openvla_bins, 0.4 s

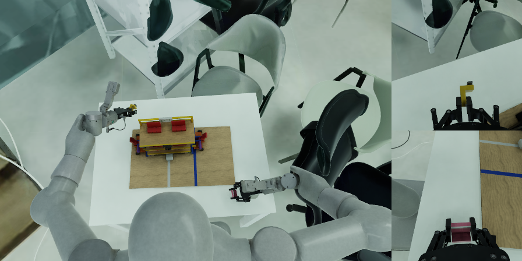R 161 266 1221, -79 30 53, -15 -94 30, 29. L -306 -94 1328, 31 -27 91, 95 17 -27, 8. Camera 1278, -1 -40 -92

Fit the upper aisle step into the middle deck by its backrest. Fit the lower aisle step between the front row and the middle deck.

119 116 127 150 138 99 0 145 116 88 109 156 110 0
